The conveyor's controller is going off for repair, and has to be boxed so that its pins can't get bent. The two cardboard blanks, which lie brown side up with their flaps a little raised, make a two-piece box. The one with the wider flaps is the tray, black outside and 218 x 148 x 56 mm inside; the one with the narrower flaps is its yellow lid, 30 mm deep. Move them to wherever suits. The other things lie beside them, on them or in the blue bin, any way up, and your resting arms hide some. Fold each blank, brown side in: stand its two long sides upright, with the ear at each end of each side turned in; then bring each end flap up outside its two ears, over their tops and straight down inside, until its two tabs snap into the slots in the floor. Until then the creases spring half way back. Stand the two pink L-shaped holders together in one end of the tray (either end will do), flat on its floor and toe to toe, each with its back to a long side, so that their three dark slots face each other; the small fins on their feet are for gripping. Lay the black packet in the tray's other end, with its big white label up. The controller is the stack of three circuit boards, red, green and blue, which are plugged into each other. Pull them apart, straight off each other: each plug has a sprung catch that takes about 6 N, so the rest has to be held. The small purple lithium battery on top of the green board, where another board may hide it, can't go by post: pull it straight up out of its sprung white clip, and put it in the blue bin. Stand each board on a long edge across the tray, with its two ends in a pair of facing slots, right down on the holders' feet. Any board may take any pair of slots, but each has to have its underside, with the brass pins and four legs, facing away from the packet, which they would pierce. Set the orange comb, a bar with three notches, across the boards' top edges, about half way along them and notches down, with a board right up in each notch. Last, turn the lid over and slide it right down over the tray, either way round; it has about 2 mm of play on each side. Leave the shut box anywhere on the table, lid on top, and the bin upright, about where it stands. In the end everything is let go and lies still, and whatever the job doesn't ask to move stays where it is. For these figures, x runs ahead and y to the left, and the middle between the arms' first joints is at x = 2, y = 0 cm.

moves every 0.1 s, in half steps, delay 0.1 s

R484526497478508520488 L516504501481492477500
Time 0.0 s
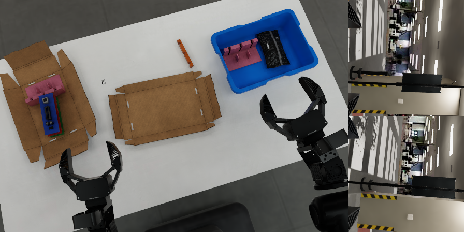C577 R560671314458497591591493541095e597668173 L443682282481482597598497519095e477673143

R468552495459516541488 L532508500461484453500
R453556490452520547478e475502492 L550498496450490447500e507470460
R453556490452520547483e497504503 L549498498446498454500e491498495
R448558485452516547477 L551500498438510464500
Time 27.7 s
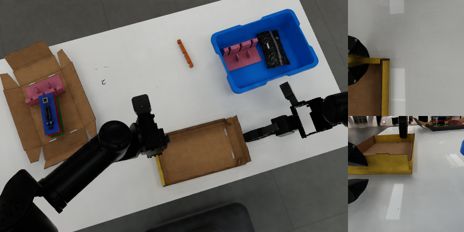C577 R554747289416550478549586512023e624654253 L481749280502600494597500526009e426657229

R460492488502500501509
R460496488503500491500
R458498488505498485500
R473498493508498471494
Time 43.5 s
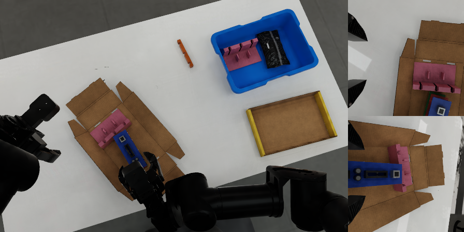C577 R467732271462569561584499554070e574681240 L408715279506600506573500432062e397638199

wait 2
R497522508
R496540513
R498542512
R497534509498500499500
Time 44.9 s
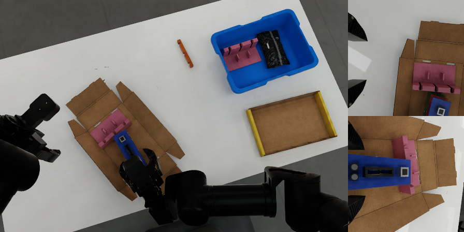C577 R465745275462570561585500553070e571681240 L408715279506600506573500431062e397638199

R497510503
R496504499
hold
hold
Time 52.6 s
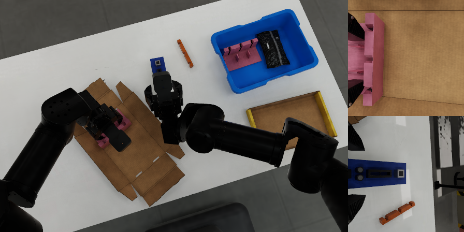C577 R488737333486569571598500520068e573670261 L443751299500600500427500431062e421650230

R503484497
R503486497
R503492499
R504496501
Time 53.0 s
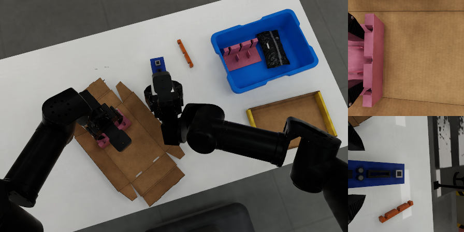C577 R488735332486569571598500520068e574670262 L443751299500600500427500432062e421650230

R505498504
R505498504
R503498503
R503498503
hold
L500498500500498500470
L500498500500498500470
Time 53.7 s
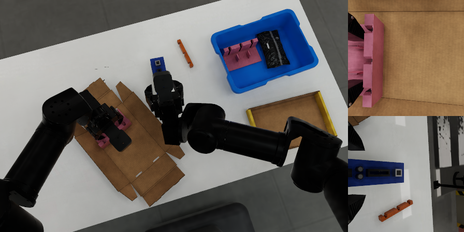C577 R488735332486569571598500520068e574670262 L443751299500600500427500432059e421650230

L500500500500498500476
L498500499500498500488
L498500499500500500488
L499500497500500500488
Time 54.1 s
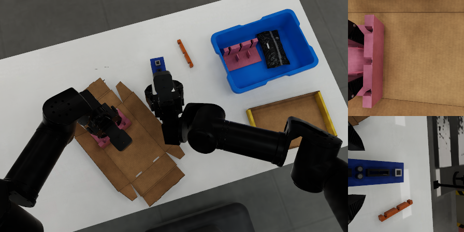C577 R488735332486569571598500520068e574670262 L443751299500600500427500431045e421650230

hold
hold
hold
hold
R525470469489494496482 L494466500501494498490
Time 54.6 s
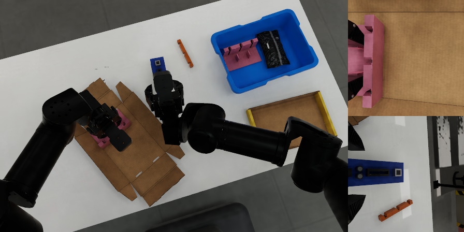C577 R488735332486569571598500520068e578669262 L443751299500600500427500431045e419649228

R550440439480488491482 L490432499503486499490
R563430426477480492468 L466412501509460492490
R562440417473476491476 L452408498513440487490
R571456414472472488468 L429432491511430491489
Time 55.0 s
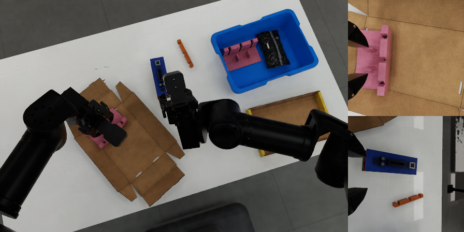C577 R502724317485582556595497531038e592665264 L435735298503600505450506414035e411647220

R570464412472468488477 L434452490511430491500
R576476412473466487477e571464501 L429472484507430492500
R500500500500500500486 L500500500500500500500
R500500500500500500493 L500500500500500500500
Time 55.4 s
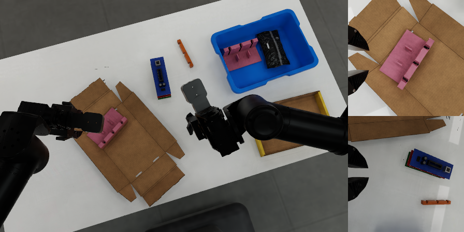C577 R512720307483588543589495545007e604659265 L424729297504599511481511402032e403645208

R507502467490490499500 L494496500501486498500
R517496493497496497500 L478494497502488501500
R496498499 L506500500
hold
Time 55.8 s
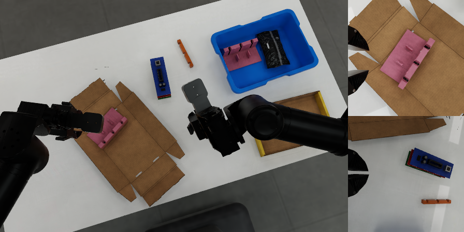C577 R513720303482591538588497548005e604659265 L424729297504599511487512402032e403645208

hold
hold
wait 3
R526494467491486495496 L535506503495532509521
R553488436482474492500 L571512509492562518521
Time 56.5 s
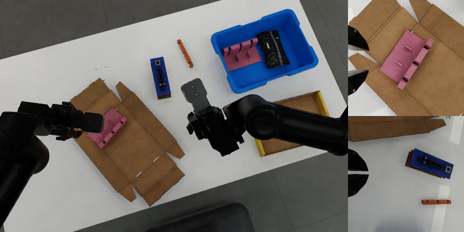C577 R514720301482591536587497550003e605658265 L425729297503599511483511402034e404645210

R569488428480470491500 L596536516493576521526
R565492427480470491500 L590558516493578521516
R538496458489482494500 L552542507494544513509
R512498489 L515510505498512506500
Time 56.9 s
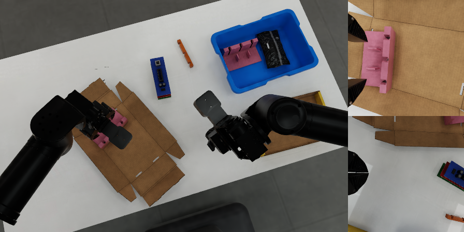C577 R526718287483597519575500567000e614652265 L443738299494600505436500423062e411647221

L492496504
hold
hold
L496500501
